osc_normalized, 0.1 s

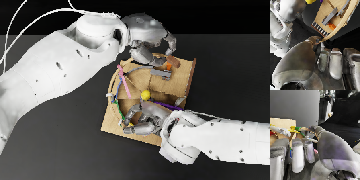R 330 64 181, -33 76 -56, -70 20 69, 8, tips -44 -86 191, -41 -100 191, -26 -77 96, -8 -80 90, 10 -86 79. L 501 -45 282, -33 -48 -81, 87 -48 -6, 6, tips -42 88 188, -41 100 188, -25 79 99, -6 81 93, 14 87 84. Camera 260 33 1030, 20 0 -98, 2 -100 0

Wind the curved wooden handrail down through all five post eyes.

[0.000, 0.000, 0.000, 0.000, 0.000, 0.000, 1.00, 0.000, 0.000, 0.000, 0.000, 0.000, 0.000, 0.000, 0.000, 0.000, 0.000, 0.000, 0.000, 0.000, 0.000, 0.000, 0.002, 0.006, -0.001, 0.000, 0.000, 0.000, 1.00, 0.000, 0.000, 0.000, 0.000, 0.000, 0.000, 0.000, 0.000, 0.000, 0.000, 0.000, 0.000, 0.000, 0.000, 0.000]
